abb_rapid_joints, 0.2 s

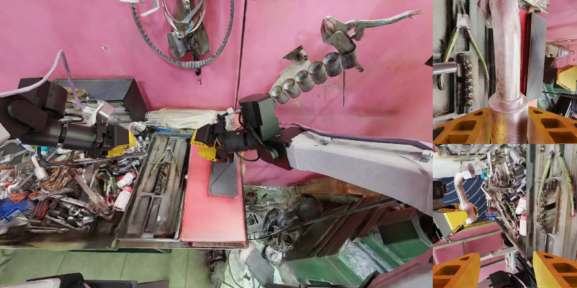R joints 34 105 68 5 -45 67, 335 56 182, 11 92 -37, -5 -36 -93, 42. L joints 8 86 70 -55 44 -10, 328 240 196, 33 -65 -68, 4 -71 70, 26. Camera 57 1 557, 61 1 -79, 1 -100 -1
T_ROB_R: MoveAbsJ [33.8,104.5,68.1,5.5,-44.5,67.1], vmax, fine, tool0;
T_ROB_R: g_MoveTo 42.3;
T_ROB_L: MoveAbsJ [7.7,85.8,70.0,-54.8,43.8,-10.1], vmax, fine, tool0;
T_ROB_L: g_MoveTo 25.8;

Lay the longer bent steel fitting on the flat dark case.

T_ROB_R: MoveAbsJ [36.7,110.8,71.9,13.0,-44.9,72.2], vmax, fine, tool0;
T_ROB_R: g_MoveTo 42.2;
T_ROB_L: MoveAbsJ [0.1,86.0,68.4,-45.5,49.5,-19.4], vmax, fine, tool0;
T_ROB_L: g_MoveTo 0.0;
